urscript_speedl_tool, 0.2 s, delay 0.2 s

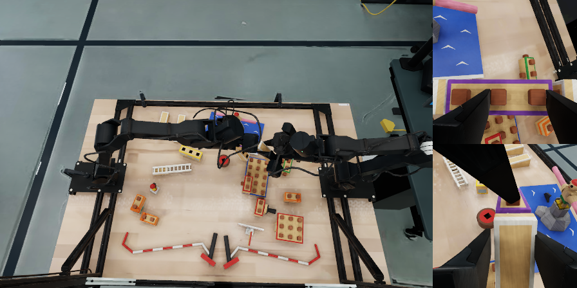R 162 835 374, -74 56 37, 41 -6 91, 31. L 100 836 396, 66 69 29, 75 -56 -37, 45. Camera 1034, 0 91 42, 100 0 0

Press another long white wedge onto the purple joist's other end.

speedl(in_tool([-0.001, 0.003, 0.005, 0.00, 0.00, 0.00]), a=5) # right
rq_move(255) # right
speedl(in_tool([-0.001, -0.002, 0.001, 0.00, 0.00, 0.00]), a=5) # left
rq_move(255) # left
